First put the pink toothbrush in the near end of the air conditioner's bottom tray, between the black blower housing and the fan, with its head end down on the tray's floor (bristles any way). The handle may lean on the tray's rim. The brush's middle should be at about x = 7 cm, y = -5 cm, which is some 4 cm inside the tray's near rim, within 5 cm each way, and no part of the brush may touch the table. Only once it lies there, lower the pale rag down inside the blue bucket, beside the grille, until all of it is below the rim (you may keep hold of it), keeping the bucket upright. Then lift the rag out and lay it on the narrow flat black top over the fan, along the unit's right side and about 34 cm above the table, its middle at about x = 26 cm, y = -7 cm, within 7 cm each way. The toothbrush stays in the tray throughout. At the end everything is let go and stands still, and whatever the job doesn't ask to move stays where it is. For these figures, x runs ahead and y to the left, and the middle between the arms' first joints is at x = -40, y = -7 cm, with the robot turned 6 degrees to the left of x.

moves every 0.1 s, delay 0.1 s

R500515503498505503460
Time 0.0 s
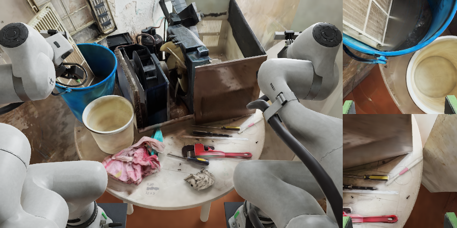C551 R588681431499588548600500502091e576636281 L410679429498587549600503498091e426637279

R501529506497511505460
R501536509497513506460
R503542511496515507460
R503544512496517507462
R504540511496516506472
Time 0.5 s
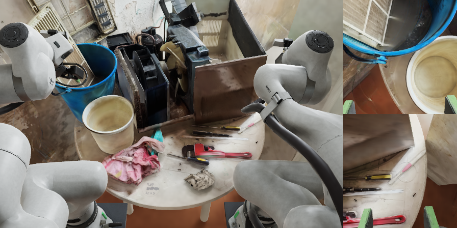C551 R588692432499590544599506491051e576632285 L410679429498587549600503498091e426637279

R504542512496517506483
R504543512496518506493
R504540512496516506500
R504542512496516506500
R504543513496517506500
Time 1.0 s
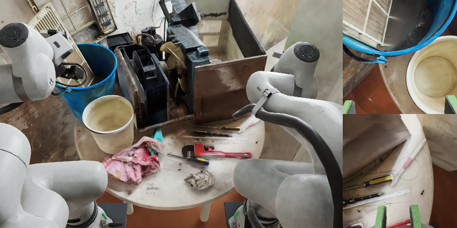C551 R588709436500592539594513469028e573623297 L410679429498587549600503498091e426637279

R504540512496516505500
R504542512496517505500
R504544513495517505500
R504541512496516504500
R504544512496516504500
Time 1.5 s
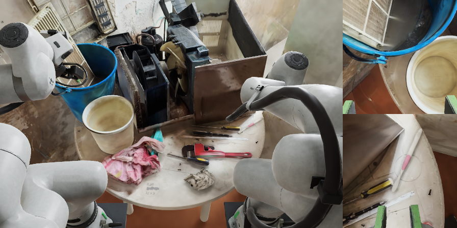C551 R589723439501594535586517453028e573615311 L410679429498587549600503498091e426637279

R504545513496517504500
R504541513496516504500
R504543514495516504500
R504542515496516504500
R504539516496515504500
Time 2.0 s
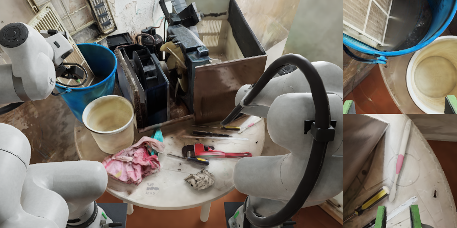C551 R589739441502596530575518436028e573610331 L410679429498587549600503498091e426637279

R503529514497511503500
R503524514498510503500
R503520513499509502500
R502517512499509502500
R502516510499508502500
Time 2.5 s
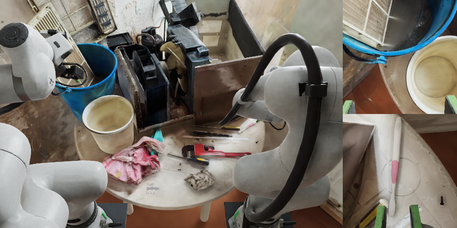C551 R590751444503597525565517426028e575610348 L410679429498587549600503498091e426637279

R502513510499506501500
R503511509499505501500
R503510509499505501500
R503509508500505501500
R502509508500505500500
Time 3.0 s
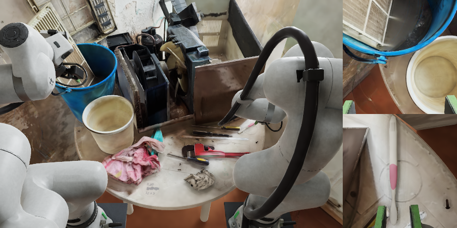C551 R590755445503597523560517422028e576610355 L410679429498587549600503498091e426637279

R502507507500503500500
R502504506
R502501506
R502499505
R502498505
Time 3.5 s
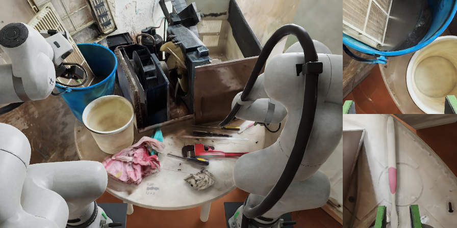C551 R590758446503597523558517420028e577611358 L410679429498587549600503498091e426637279

R502498505
R502498504
R501499502
hold
hold
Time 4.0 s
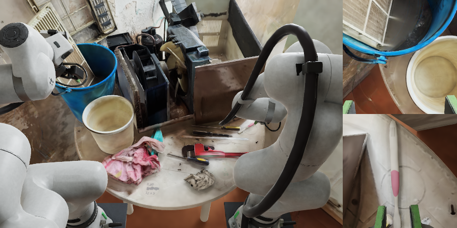C551 R591757447503597523558517420028e577611359 L410679429498587549600503498091e426637279

hold
R500514504502501500500
R499524506503501500500
R499527505503501500500
R500530504502501500500
